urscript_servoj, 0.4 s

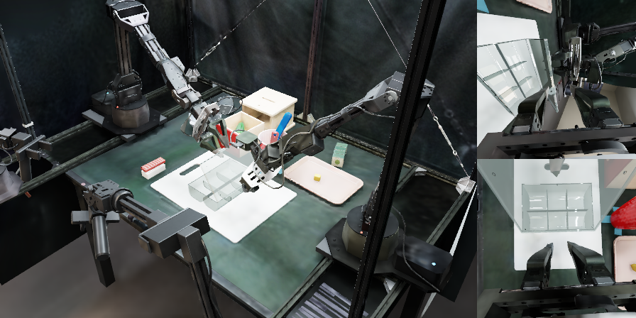R joints 16 -11 52 -37 17 46, -56 -129 73, 0 55 -83, 100 1 1, 31. L joints -7 4 32 7 -8 -97, -61 -40 161, -11 -87 -47, -6 -47 88, 47. Camera -838 -773 891, 61 54 -58, 66 -75 0
servoj([0.2718, -0.1958, 0.9081, -0.6388, 0.2973, 0.8086]) # right
rq_move(126) # right
servoj([-0.1197, 0.0753, 0.5528, 0.1289, -0.1371, -1.6850]) # left
rq_move(60) # left

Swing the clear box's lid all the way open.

servoj([0.2270, -0.4756, 0.9617, -0.1430, 0.4145, 0.1965]) # right
rq_move(227) # right
servoj([-0.1097, 0.1657, 0.3603, 0.2614, -0.0377, -1.8236]) # left
rq_move(62) # left
